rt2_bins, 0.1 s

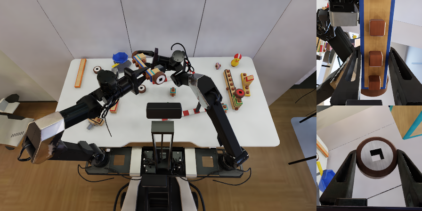R 412 119 248, 5 97 23, 33 -23 92, 51. L 268 75 313, 71 -69 -14, 22 3 98, 31. Camera -173 1 859, 47 3 -88, 3 -100 -2

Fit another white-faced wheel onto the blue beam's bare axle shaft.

0 127 127 129 128 128 128 228 128 128 128 128 128 128 255
